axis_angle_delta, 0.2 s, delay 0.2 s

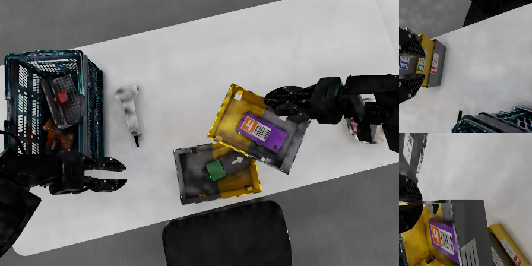R 489 -178 210, 33 63 -70, -76 62 20, 3. L 410 225 172, -21 -56 -80, 98 -8 -19, 23. Camera 384 24 853, 11 -2 -99, -25 -97 -1

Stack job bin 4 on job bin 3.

right position: -1.8 5.6 0.5; rotation: 0.02 -0.06 1.00 11.9; gripper: 0.0
left position: 0.0 0.0 0.0; rotation: 0.86 -0.25 0.44 0.1; gripper: 2.3
